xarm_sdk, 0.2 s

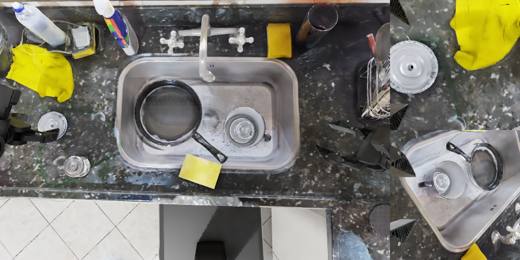R 370 -313 282, 35 54 -76, 84 -54 1, 67. L 412 514 210, 27 -10 -96, -39 -92 -2, 108. Camera 291 -3 1017, 13 6 -99, 0 -100 -6
right.set_servo_cartesian([370.3, -312.8, 281.8, 179.4, -40.2, 57.7])
right.set_gripper_position(527)
left.set_servo_cartesian([412.2, 513.9, 209.6, -179.0, -16.5, -23.1])
left.set_gripper_position(850)

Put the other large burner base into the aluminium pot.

right.set_servo_cartesian([370.3, -312.9, 281.8, 179.4, -40.2, 57.7])
right.set_gripper_position(535)
left.set_servo_cartesian([412.7, 510.1, 192.5, -179.9, -14.7, -23.4])
